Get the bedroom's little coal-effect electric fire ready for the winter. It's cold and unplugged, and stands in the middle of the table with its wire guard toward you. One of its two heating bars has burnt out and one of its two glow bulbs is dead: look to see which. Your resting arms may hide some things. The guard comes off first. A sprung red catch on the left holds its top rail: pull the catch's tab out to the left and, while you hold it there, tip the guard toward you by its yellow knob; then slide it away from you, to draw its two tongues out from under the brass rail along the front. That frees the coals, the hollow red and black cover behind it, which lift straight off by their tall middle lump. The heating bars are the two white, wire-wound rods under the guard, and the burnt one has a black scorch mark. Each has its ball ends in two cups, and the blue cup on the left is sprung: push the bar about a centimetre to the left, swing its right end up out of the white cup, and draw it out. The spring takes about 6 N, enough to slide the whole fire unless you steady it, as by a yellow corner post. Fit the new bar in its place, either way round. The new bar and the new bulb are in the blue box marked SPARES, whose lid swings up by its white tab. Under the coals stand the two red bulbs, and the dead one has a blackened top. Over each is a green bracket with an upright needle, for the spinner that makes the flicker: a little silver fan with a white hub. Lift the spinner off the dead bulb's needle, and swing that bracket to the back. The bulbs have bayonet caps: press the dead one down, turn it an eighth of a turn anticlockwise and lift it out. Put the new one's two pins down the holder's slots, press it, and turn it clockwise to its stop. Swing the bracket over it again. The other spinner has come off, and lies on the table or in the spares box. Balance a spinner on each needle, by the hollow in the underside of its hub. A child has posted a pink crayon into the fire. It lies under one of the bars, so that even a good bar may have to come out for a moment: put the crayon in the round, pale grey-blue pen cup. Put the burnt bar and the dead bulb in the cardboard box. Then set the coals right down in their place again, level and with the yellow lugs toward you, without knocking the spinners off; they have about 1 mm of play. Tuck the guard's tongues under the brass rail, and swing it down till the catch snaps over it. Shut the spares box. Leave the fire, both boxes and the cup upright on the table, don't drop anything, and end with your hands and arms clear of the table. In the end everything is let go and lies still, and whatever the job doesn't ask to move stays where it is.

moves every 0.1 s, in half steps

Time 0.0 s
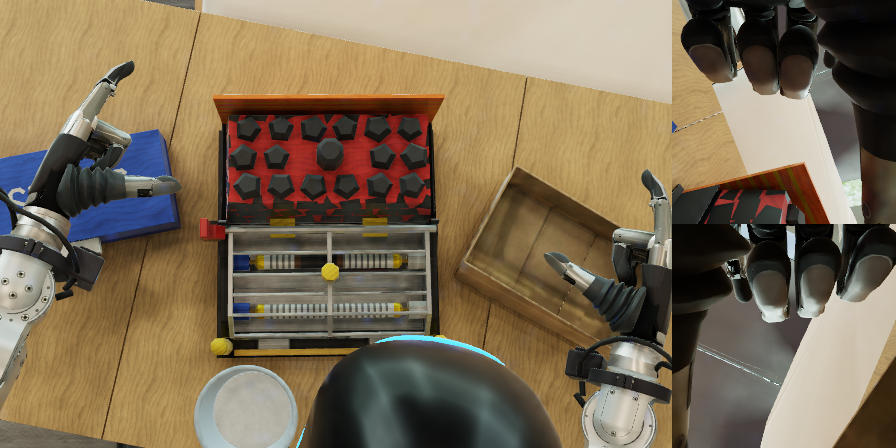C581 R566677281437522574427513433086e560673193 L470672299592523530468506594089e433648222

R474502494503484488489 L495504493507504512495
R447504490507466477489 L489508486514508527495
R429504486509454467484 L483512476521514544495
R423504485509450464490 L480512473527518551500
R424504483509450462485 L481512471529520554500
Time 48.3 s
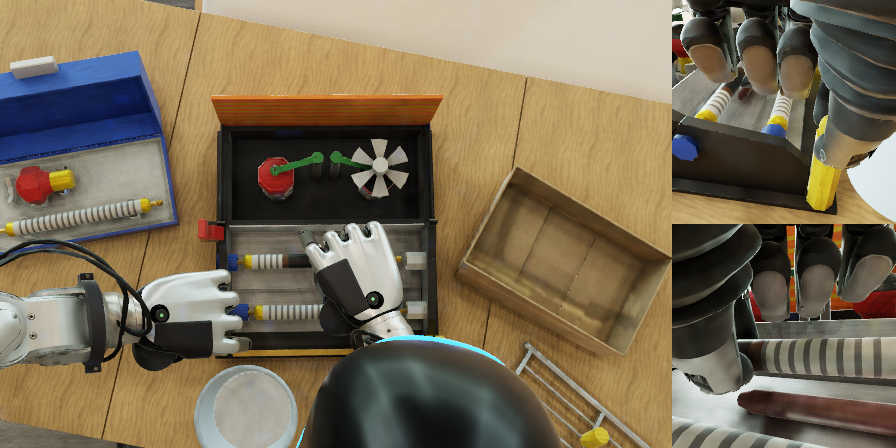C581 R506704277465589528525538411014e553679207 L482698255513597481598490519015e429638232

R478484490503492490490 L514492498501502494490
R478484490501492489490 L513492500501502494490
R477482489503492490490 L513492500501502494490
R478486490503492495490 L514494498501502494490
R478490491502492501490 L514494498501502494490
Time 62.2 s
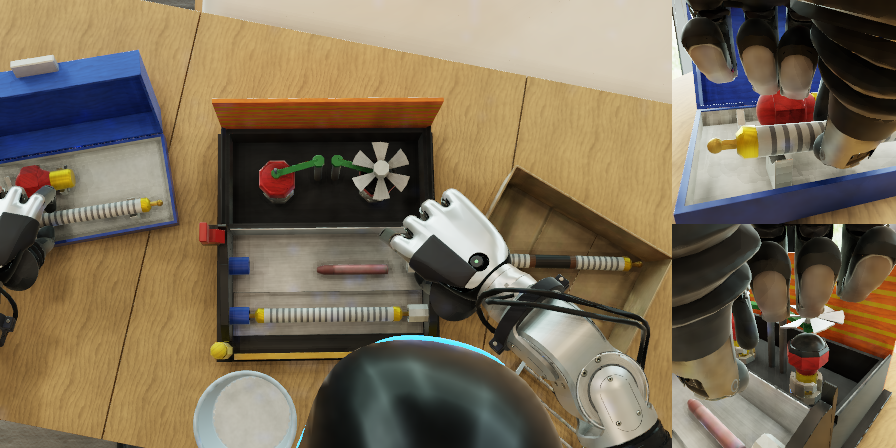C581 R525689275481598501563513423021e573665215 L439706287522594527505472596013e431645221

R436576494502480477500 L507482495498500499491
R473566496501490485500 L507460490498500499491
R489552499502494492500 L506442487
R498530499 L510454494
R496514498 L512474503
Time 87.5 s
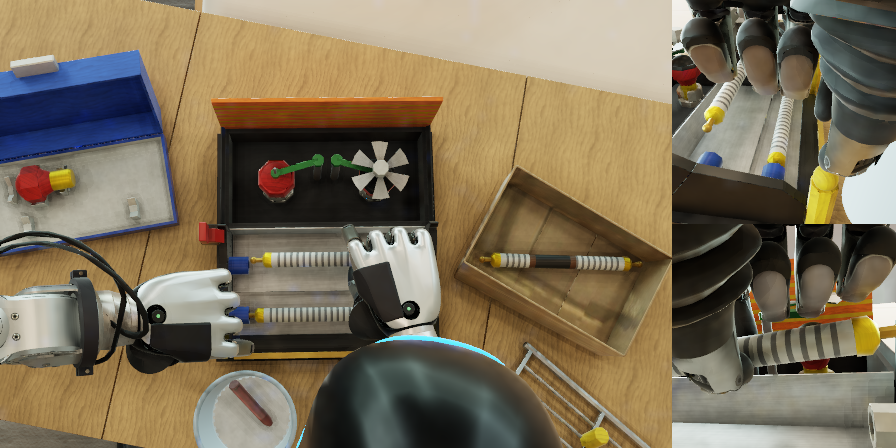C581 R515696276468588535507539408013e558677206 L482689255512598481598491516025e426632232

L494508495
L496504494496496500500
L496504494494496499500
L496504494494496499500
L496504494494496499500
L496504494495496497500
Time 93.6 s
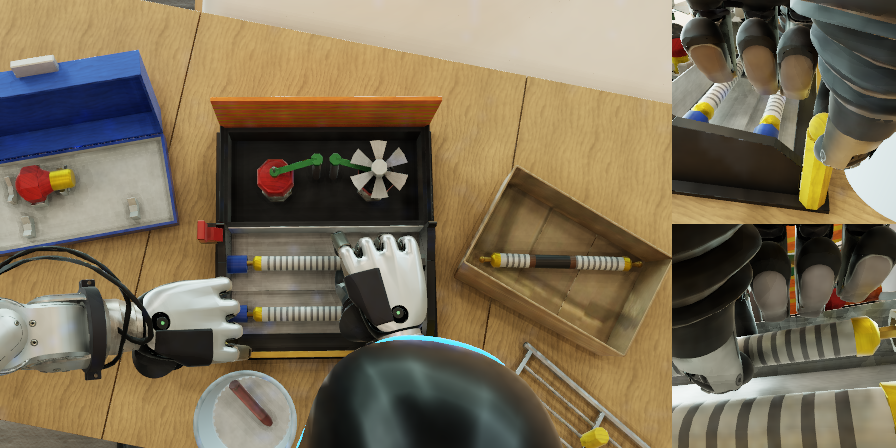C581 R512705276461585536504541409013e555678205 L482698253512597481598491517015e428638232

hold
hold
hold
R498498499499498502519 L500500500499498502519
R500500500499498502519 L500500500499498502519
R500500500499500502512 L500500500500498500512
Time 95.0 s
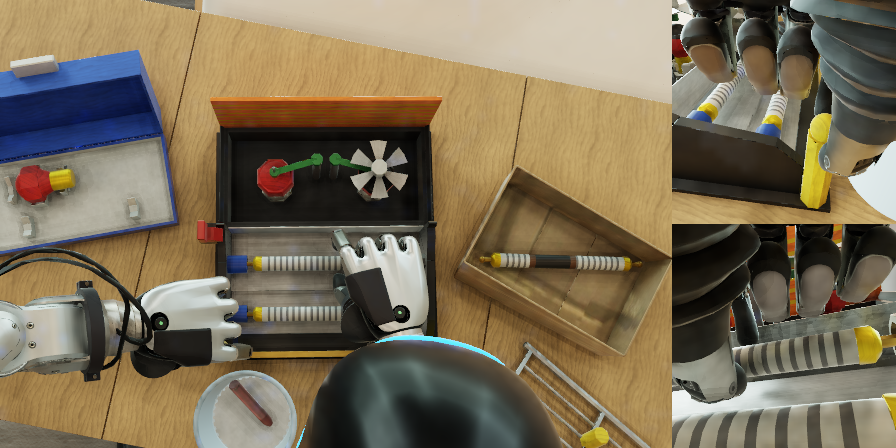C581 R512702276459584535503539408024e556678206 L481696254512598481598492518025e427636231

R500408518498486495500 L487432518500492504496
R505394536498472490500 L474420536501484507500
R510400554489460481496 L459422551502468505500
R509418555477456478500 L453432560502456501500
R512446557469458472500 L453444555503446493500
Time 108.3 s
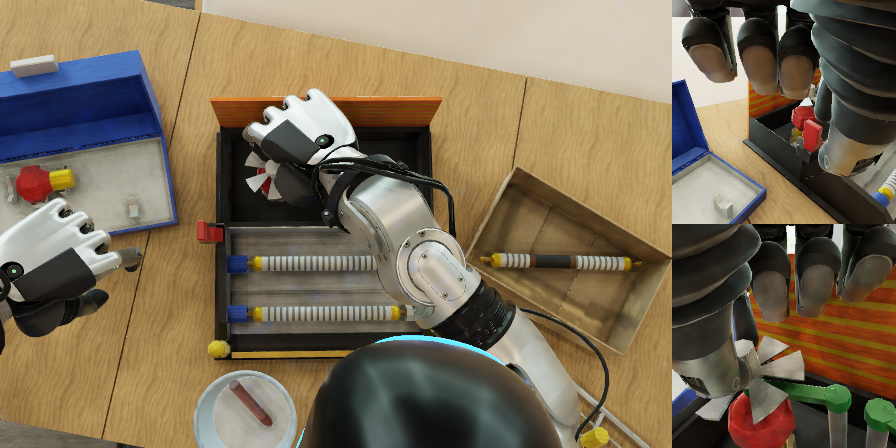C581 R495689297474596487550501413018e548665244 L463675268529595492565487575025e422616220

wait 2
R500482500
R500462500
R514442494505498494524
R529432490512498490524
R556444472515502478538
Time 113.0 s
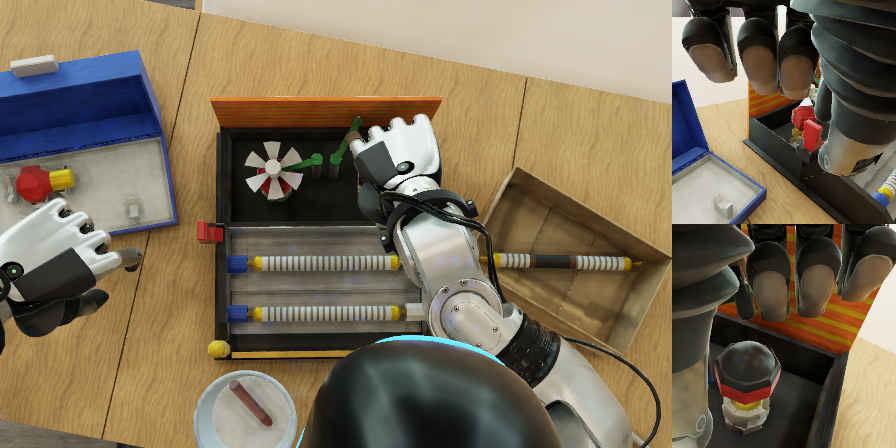C581 R521693294504599491526490404068e558666239 L462675268529595492565487575024e422616220

R499460502
R499448502
R500446500
R500464500
R500482500
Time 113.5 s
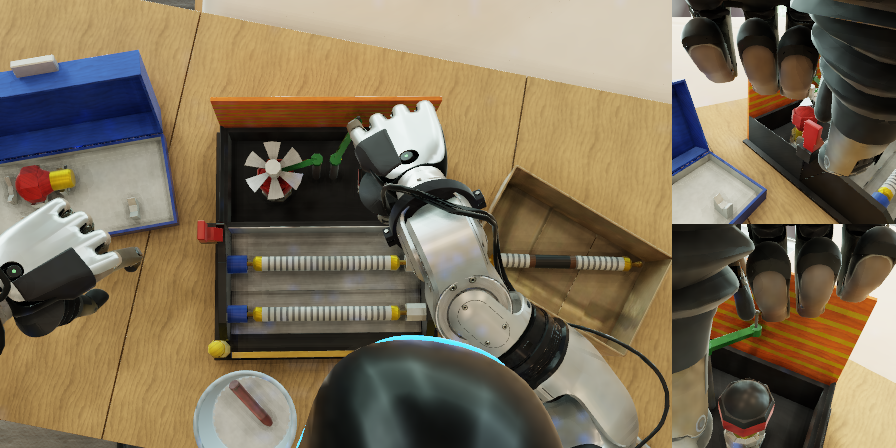C581 R521684294504599491527490404068e558663241 L462675268529595492565487575024e422616220

R502494501
R502496501
R502496501
R499496502
R499496502
hold
R502498501
R501496503
R501496503
R502496501
R502498501
R499494484503518512495
R494492466507534523495
R491486458509548531492
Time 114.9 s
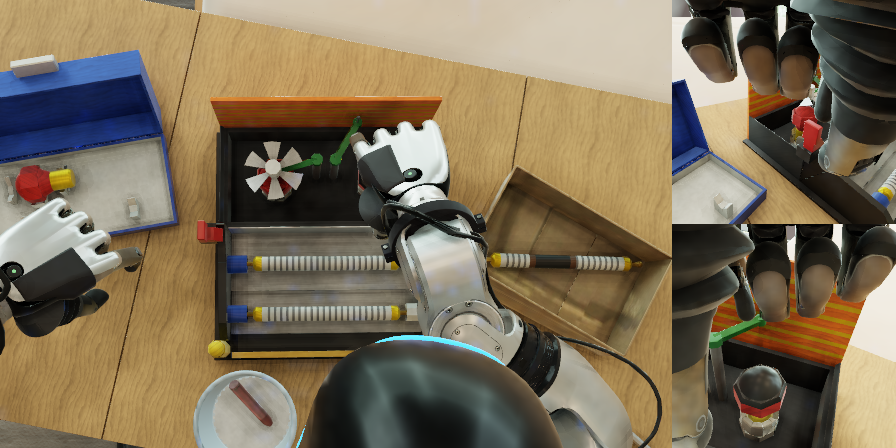C581 R520685291498600490520491402067e558666239 L462675268529595492565487575024e422616220

R491480460513550533492
R494486475514552531492
R498494486513552528492
R502508528512554521492
R508522562511556514493
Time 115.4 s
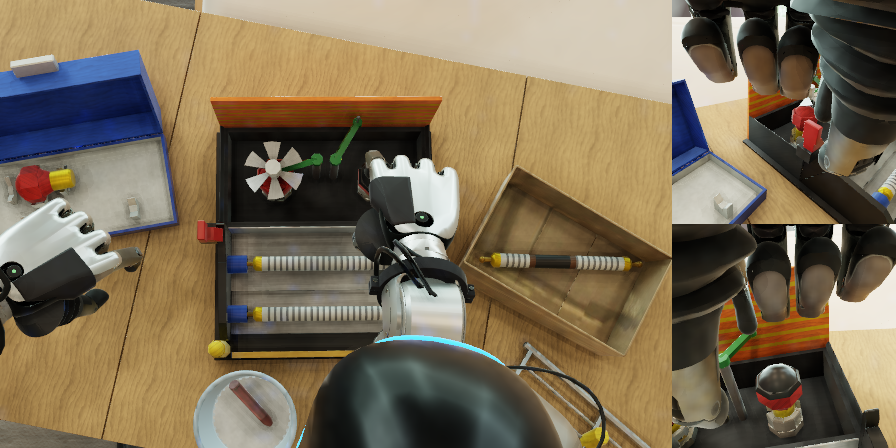C581 R518683288473596505479500402048e550673234 L462675268529595492565487575024e422616220

R512538572505548507500
R518542564504538502500
R517544535500520500500
R509542513500508500500
R504526500
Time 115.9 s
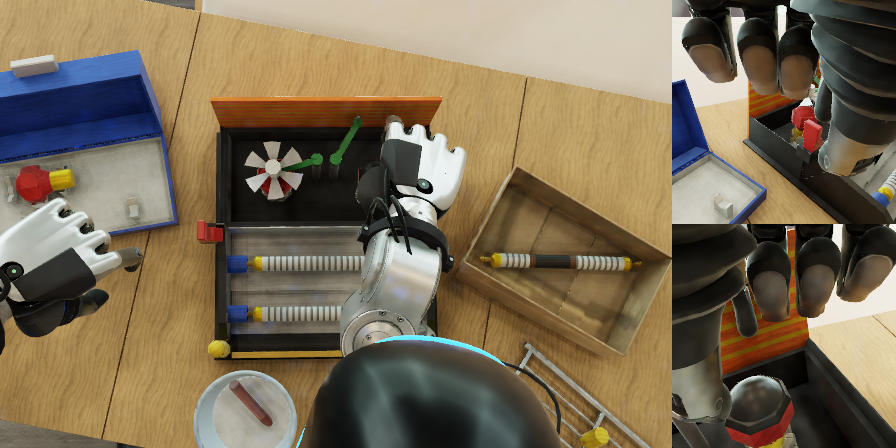C581 R521692297472595514459501409045e542674235 L462675268529595492565487575024e422616220

R498512499
R496502500
R496502498
R496502498
R496502498
R496502498
R495502497
R496502498
R496502498
R496502498
R496502498
R496502498
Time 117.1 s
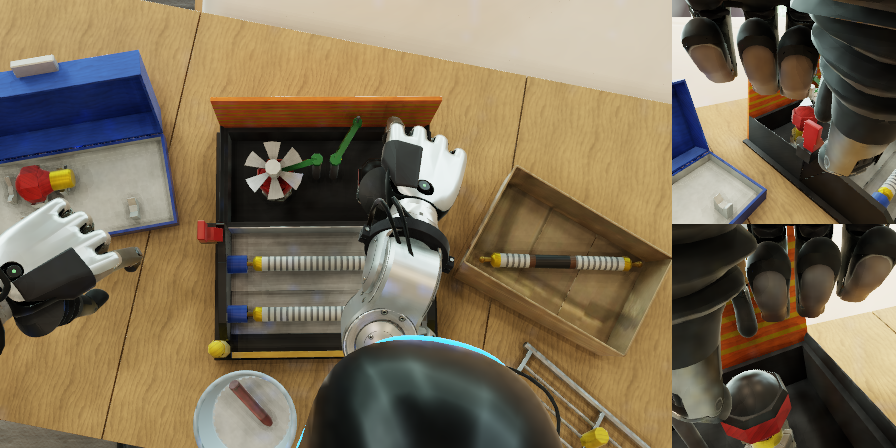C581 R521692297472595514459501409045e542675234 L462675268529595492565487575024e422616220

R497508496
R497516496
R499520497499498497500
R499520497
R499518497
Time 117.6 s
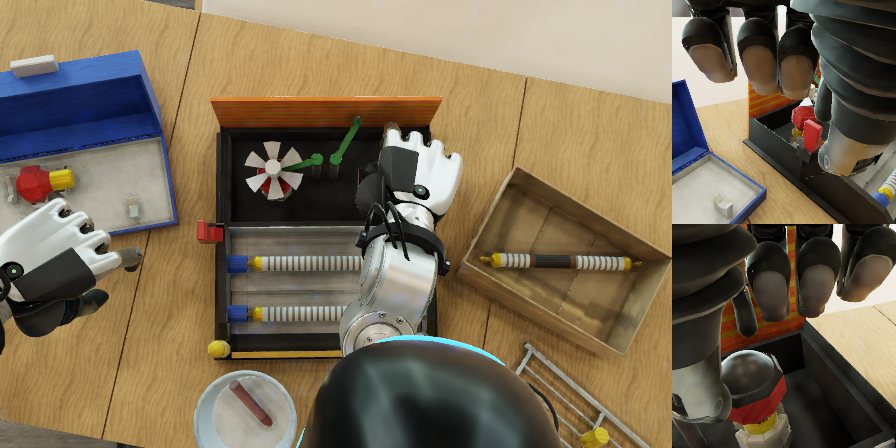C581 R521696296474596513460502408045e541676233 L462675268529595492565487575024e422616220

R499520497
R499520497
R499520497
R498512499
R497504501
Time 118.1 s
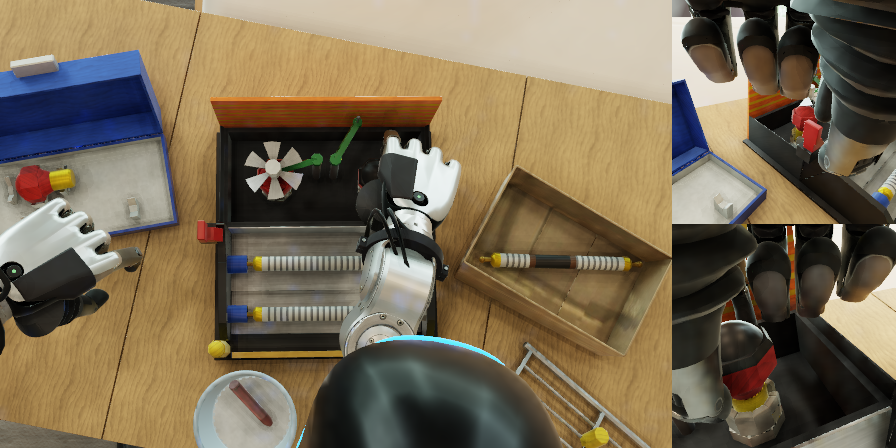C581 R521699296474596513460502408045e541677231 L462675268529595492565487575024e422616220

hold
hold
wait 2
R499498502502498501500
R499498502502498501475
R500500500502500501475
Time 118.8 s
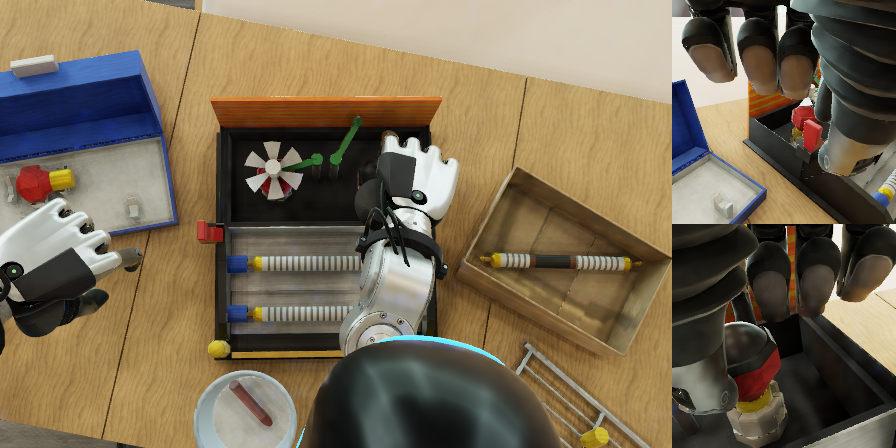C581 R521699296474595514461502408036e541677231 L462675268529595492565487575024e422616220

R503500499500500500486
R503500499500500500486
R503500499500500500486
R502506496
R503512495498500499490
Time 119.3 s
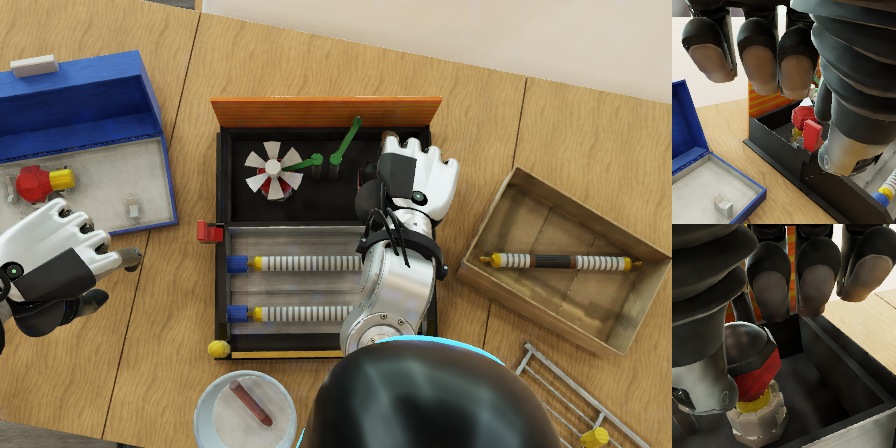C581 R521699296474595514461503408036e541677230 L462675268529595492565487575024e422616220

R503516493496500498490
R503520493494500499490
R503518493494482499490
R503514493494462499490
R502512492493446501490
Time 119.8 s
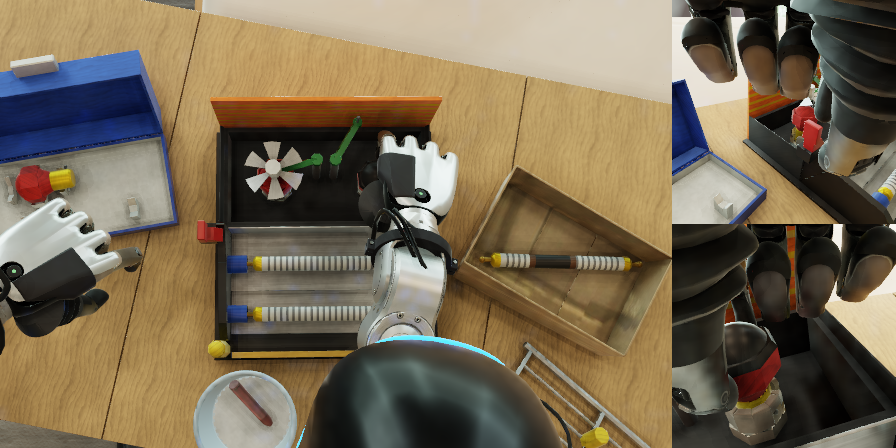C581 R521700296472596510474503403036e545676230 L462675268529595492565487575024e422616220

R501512494493444501490
R501512494495444502490
R501512494495444502490
R501514494494444504490
R501514494492444503490
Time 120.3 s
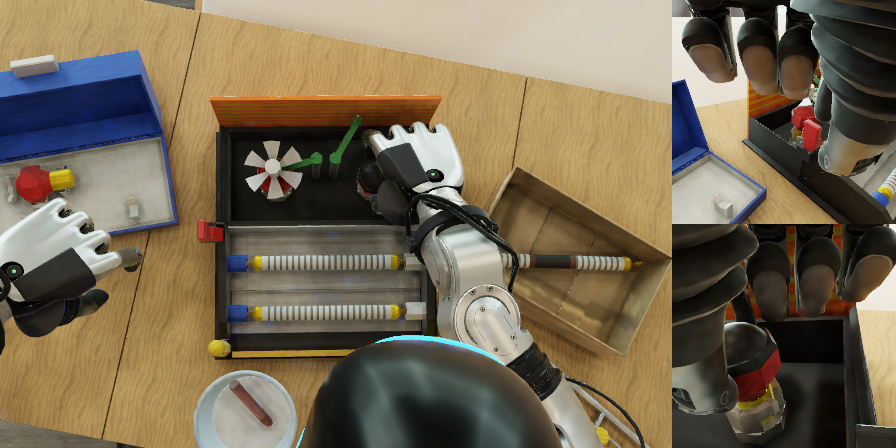C581 R521700297471596498517503401036e557672231 L462675268529595492565487575024e422616220

R501514494492446503490
R502514492492450503490
R503514490492468503490
R503514490493486501490
R503502495497502501490
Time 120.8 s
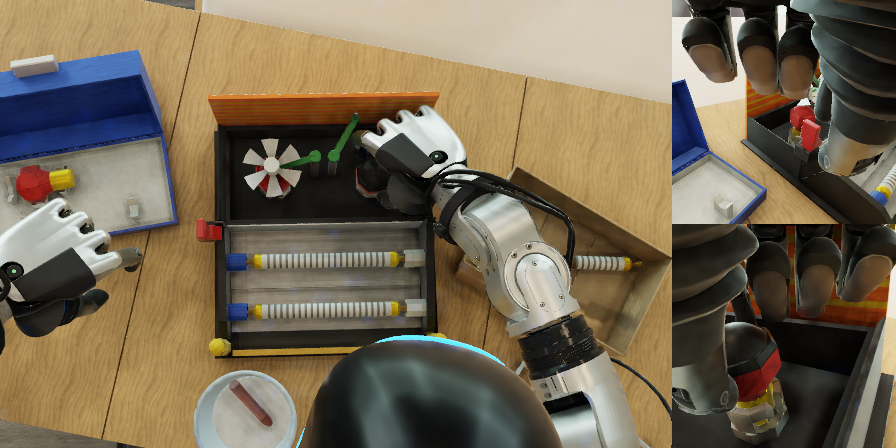C581 R520700298472595490542503409036e560667235 L462675268529595492565487575024e422616220

R503490499499508502490
R503480499499508502490
R504474497
R504472497
R503470499
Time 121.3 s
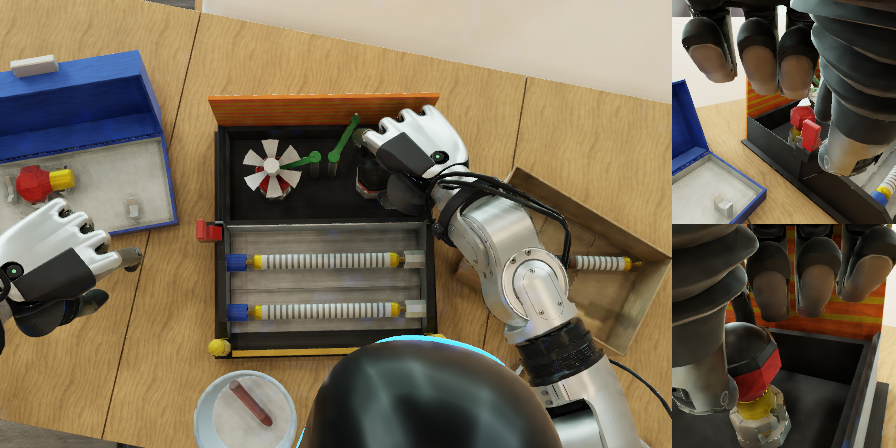C581 R520698297472596491539503408036e561667234 L462675268529595492565487575024e422616220

R502478501
R502484501
R504490502
R504490502
R505492503
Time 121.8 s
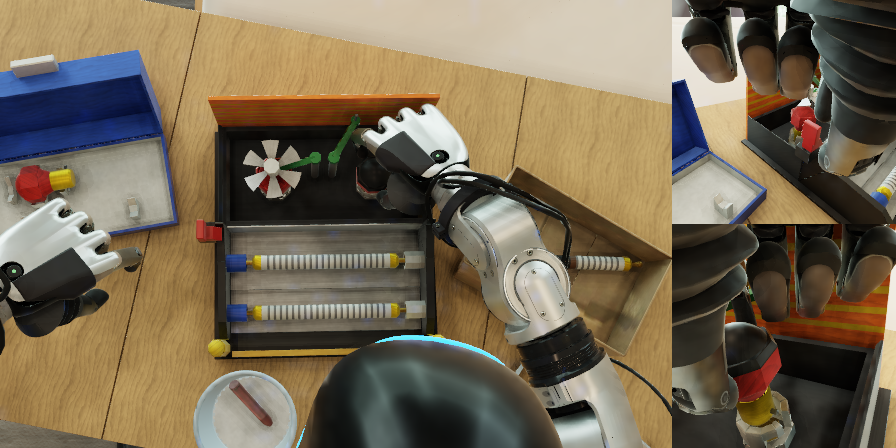C581 R520696297472595490539502408036e561667234 L462675268529595492565487575024e422616219

R505492503
R505492504
R505492504
R505492503
R505492503
R505492504
R505492503
R505492503
R504464502 L490504511493482497500
R504438500 L481510522485462495500
R523418489499500511490 L474514532479448492500
R543412481498498521490 L475516532477444493500
R575416465496494531490 L475516532478446494500
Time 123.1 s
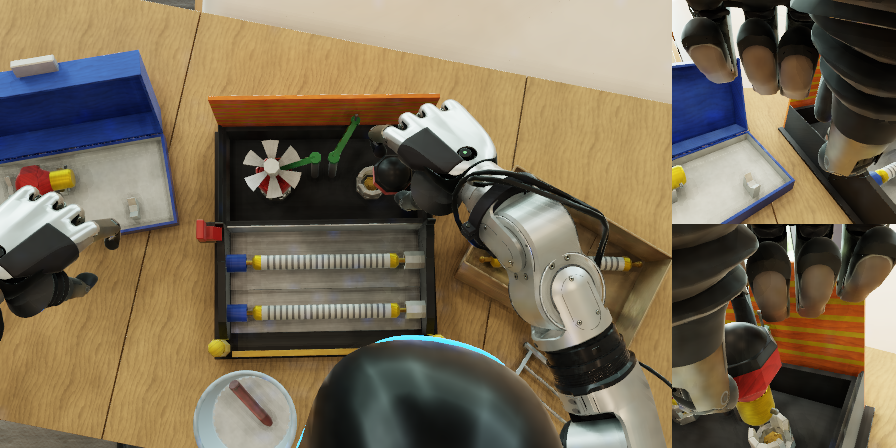C581 R525685294467594487540502409036e566664233 L458677273535593490541494591024e422618219

R590422452495490538490 L475516532480446495500
R607442454499488524490 L473518533485448499505
R612456461504488511490 L471522533489450504505
R622482468509486486490 L469526532497456512500
R629500472510488471490 L468528533503460517500
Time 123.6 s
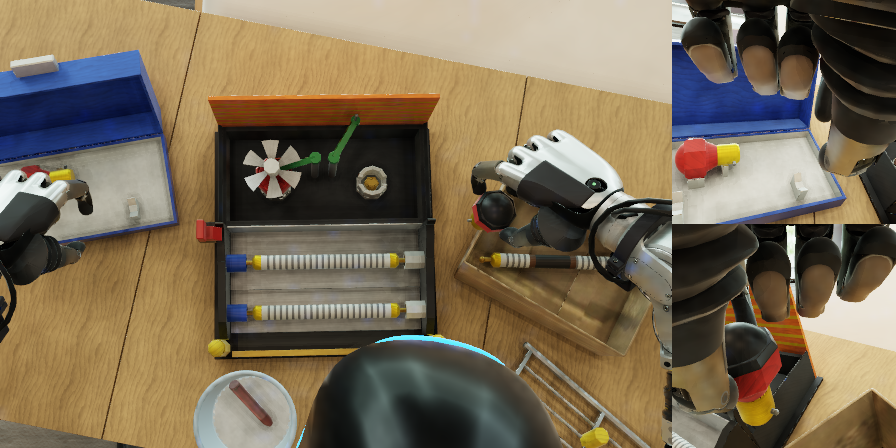C581 R548679285465592482549501413036e576656225 L453681281536593497505501600024e422624220

R610516480508490470490 L466530534510468525500
R589526486508494475490 L464532538516472530500
R551518491504498487490 L461536539523478540500
R527504495503500495490 L458538540529480545500
R513490502 L455540538531484551500
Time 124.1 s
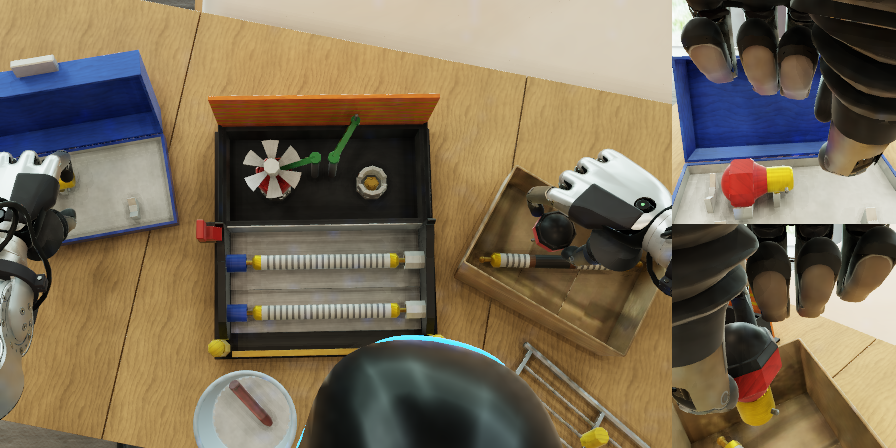C581 R560684282479596482554496416036e577653225 L447688290514598516487486598024e426635225

R512488503504504502490 L456538541532486553500
R510488503504504502490 L462536533525490545500
R509488504504504502490 L468536525519492538500
R509488504504504502490 L478534514513496524500
R509488504504504502490 L487532509508500515500
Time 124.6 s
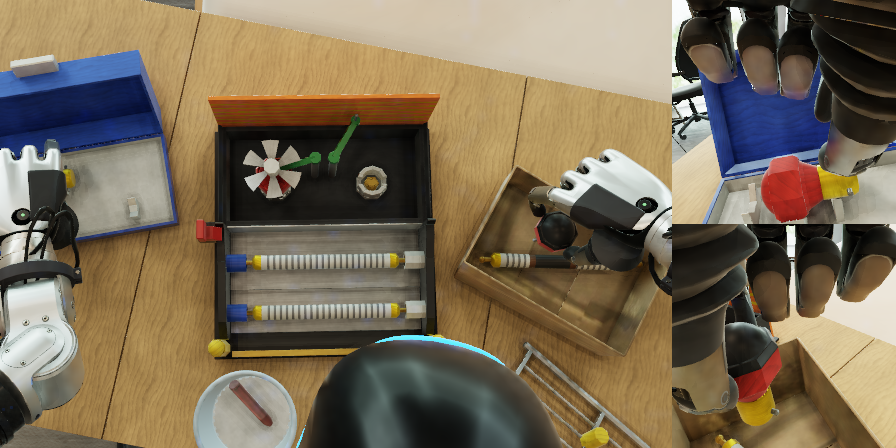C581 R561684282479596482554496416036e578653225 L441698295489595529484469594024e433646229

R507488503504504502490 L495516506505504507500
R507488503505504503490 L502504505503506504500
R506488505505504503490 L505496507503506504500
R507488503 L505494507
R505490503 L505494507
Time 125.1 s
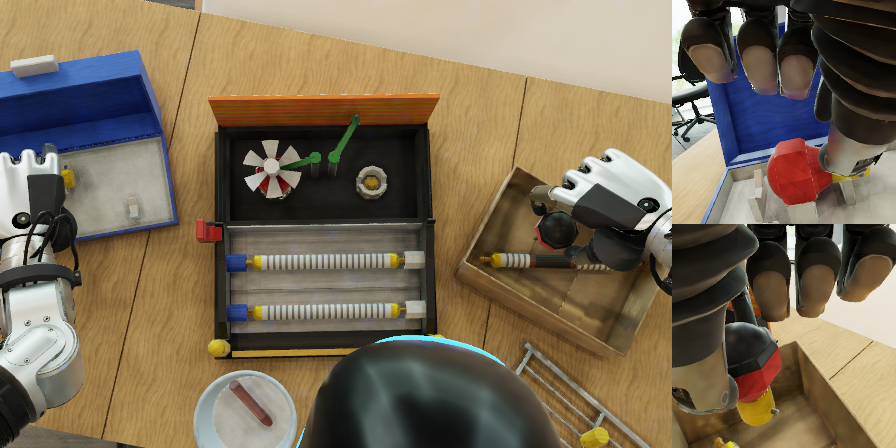C581 R561684282479596483554497416036e578653225 L440700295487595530484468594024e434647229

R505490503 L505492507
R505490503 L505492507
R508490502 L505492507
R508490502 L505492507
R508492502 L505492507
R506492501 L505492507
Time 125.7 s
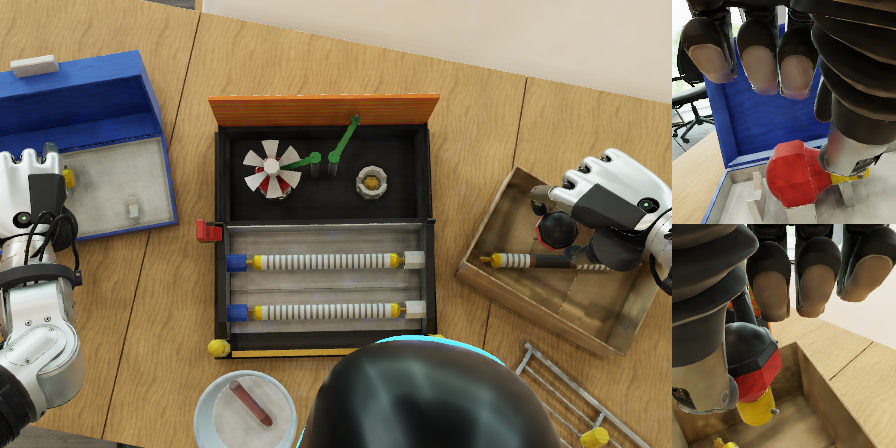C581 R561684282479596483554497416036e578653225 L440700295487594530485468594024e434647229

R507492503 L505494504
R507490503 L503496504
R507490503
R505492503
R505492503
R505492503
R505492503
R505492503
R504492502
R504492502
R504492502
R504494500
R504494500
R506516501
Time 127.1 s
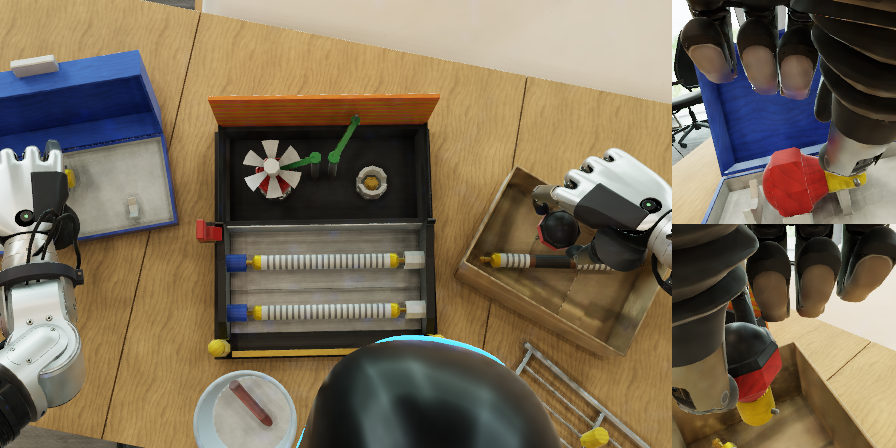C581 R561684282479596484553497415036e577653225 L441699296487594531487467593024e434647230

R508540502
R510560498
R511566496
R511552496
R508538497
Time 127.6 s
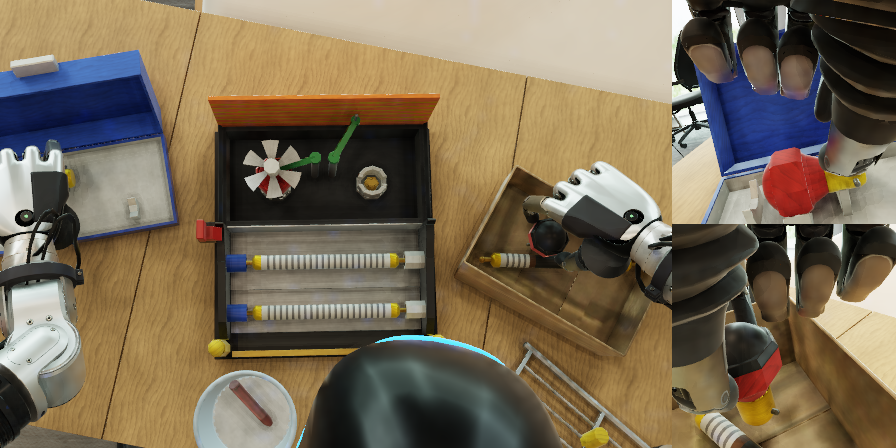C581 R562696282478596484553498415036e575656226 L441699296487594531487467593025e434647230

R504518500
R502506501
R502500501500502500515
R502498501500502500515
R501496503500502500509
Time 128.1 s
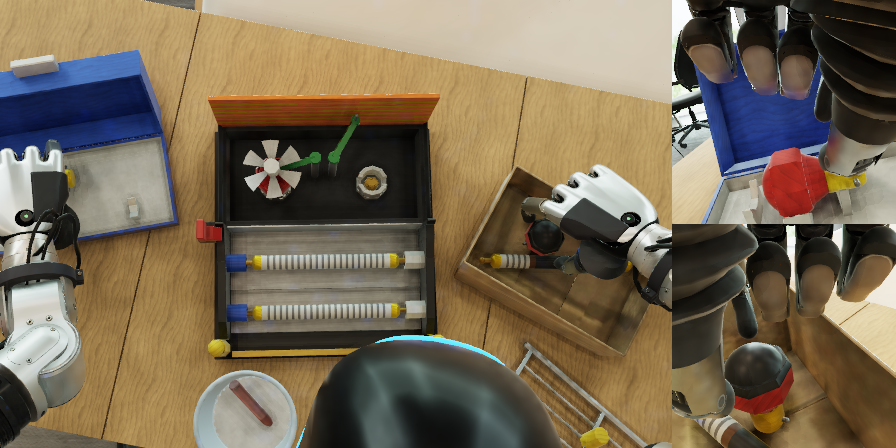C581 R563697282479596484553497415043e575657227 L441699296487594531487467593025e434647230

hold
hold
hold
hold
hold
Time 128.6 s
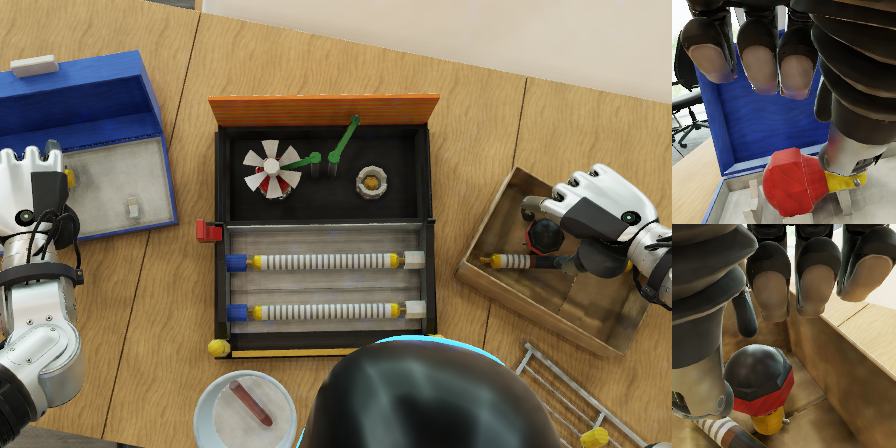C581 R562697282479596484552497415043e575657227 L441699296487594531487467593025e434647230

hold
hold
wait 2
R501474498 L500506500
R499448497 L497512501
R497428501 L497518501503498499500
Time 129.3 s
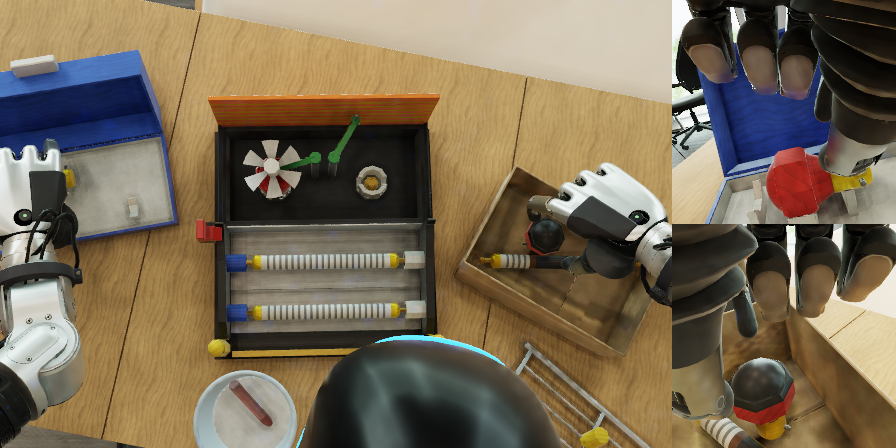C581 R563692281480596483552496415043e576656225 L440700296486594532487466593025e434647230

R494422504 L500522500
R495448502 L498522499
R496472503 L496522498
R498492504 L498522499501498498500
R501496503 L499522497
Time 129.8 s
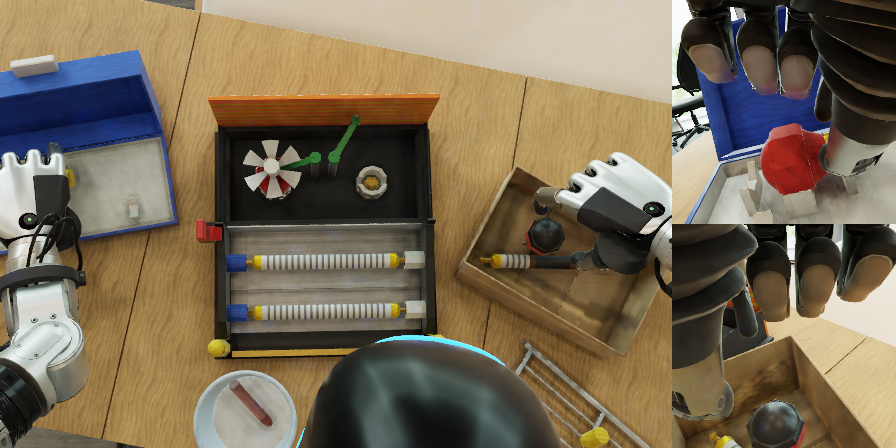C581 R562685281479596483553497415043e578653224 L439703296485593533487465593025e436649230

R501496503 L499516497
R501496503 L499510497
R501496503 L501506498
R501496503 L504506497
R501496503 L504506497
R501496503 L504506497
R501496503 L504506497
R501496503 L504504497
L504504497
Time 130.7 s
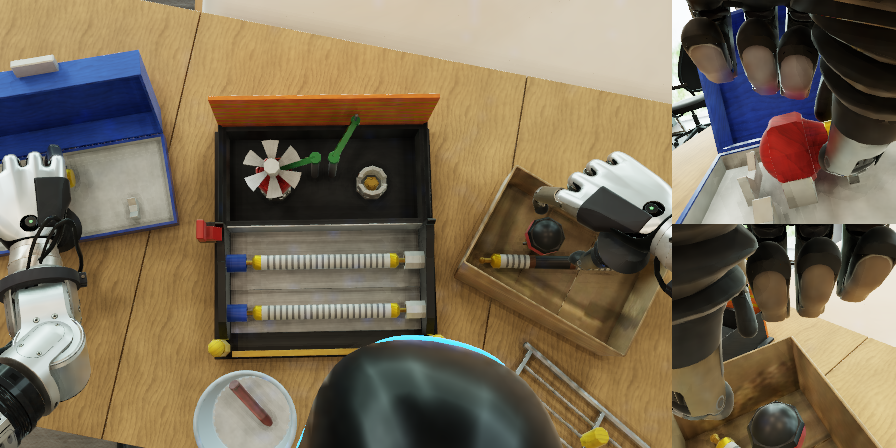C581 R562684281479596483552497415043e578653224 L439705296485593533487465593025e437650230

L503504499
L503504499
hold
L501504498
hold
hold
